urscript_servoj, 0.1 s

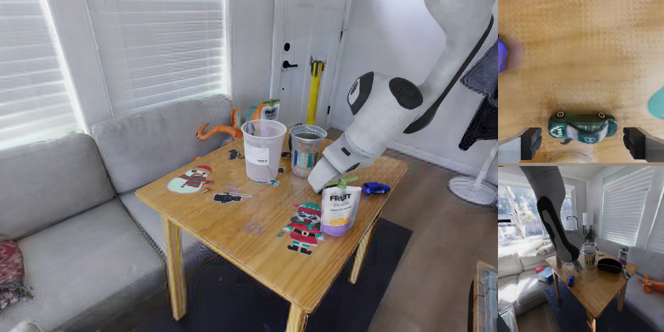R joints -8 31 -1 -126 -126 177 -2, 504 -20 28, 40 -11 -91, 27 96 1, 78. Camera 332 592 431, 49 -71 -52, -82 -57 1
servoj([-0.1482, 0.5475, -0.0147, -2.1929, -2.2066, 3.0950, -0.0390])
rq_move(0)

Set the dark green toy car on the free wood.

servoj([-0.1624, 0.5787, 0.0052, -2.1711, -2.2260, 3.0701, -0.0211])
